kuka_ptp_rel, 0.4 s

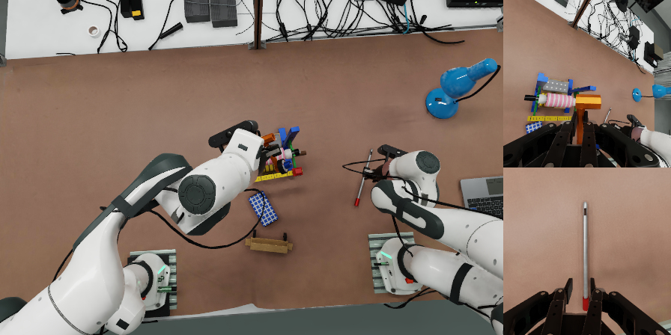R joints -11 -15 34 -167 25 152 23, 315 -421 90, -3 3 -100, -40 -92 -2, 33. L joints -39 -12 -13 -120 -2 141 -68, 388 17 454, 38 -41 -83, 17 -85 50, 14. Camera 237 72 1203, 14 -1 -99, -7 -100 0

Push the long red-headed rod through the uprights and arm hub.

R: PTP_REL {A1 0.04, A2 0.33, A3 -0.01, A4 -0.07, A5 0.33, A6 0.49, A7 -0.31}
R: GRIP(32.5)
L: GRIP(0.0)
